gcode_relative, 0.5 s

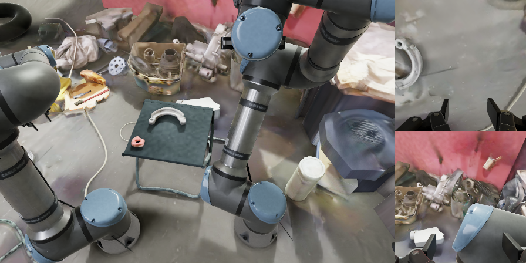R 271 -177 561, 79 -21 -58, -18 -98 11, 88. L 392 566 128, -19 -27 -95, 75 -66 4, 56. Camera -341 -3 971, 63 -4 -78, -4 -100 2

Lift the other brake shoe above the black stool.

T2 G91 G1 X-32.8 Y53.3 Z-41.3 A-0.7 B2.0 C10.7 S56.8
